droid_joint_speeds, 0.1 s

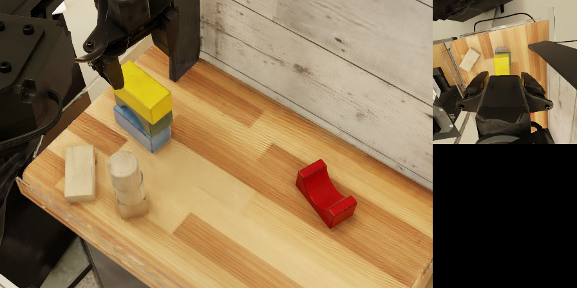R joints 27 12 11 2 65 -53, 298 149 122, 1 0 -100, 98 -20 1, 51. Camera 11 -152 616, 43 32 -84, 59 -81 0

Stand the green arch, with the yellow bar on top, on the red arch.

[-0.01, 0.07, -0.08, 0.00, -0.02, -0.01, 0.00]
